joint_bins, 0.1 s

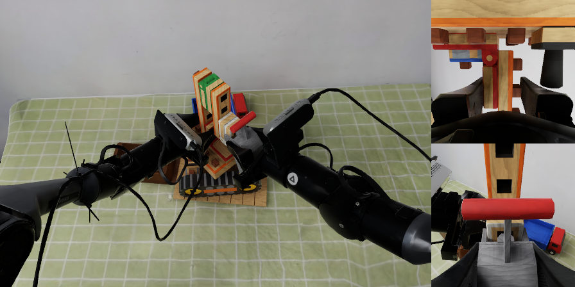R joints 39 81 -42 -1 -15 4, 326 -22 232, 70 62 -35, 66 -75 1, 41. L joints -17 103 -46 40 -50 -24, 402 43 179, 64 -74 -19, 75 66 0, 42. Camera 13 -3 711, 54 5 -84, 1 -100 -5

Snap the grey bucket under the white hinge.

129 129 127 133 128 124 69 128 128 128 130 127 127 79
